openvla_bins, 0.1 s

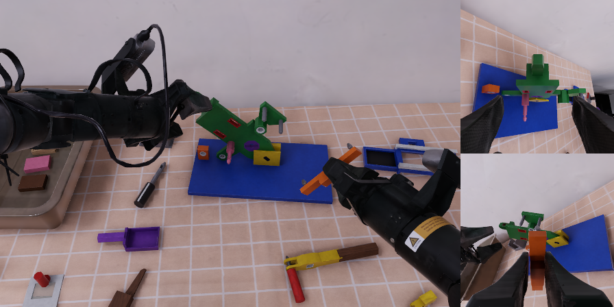R 144 22 503, -43 -46 78, 73 33 60, 14. L -66 -60 602, 64 -8 76, 65 -47 -60, 72. Camera 543, -3 -68 -73

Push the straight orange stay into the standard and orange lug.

128 128 128 128 128 128 0 131 127 131 128 128 128 183
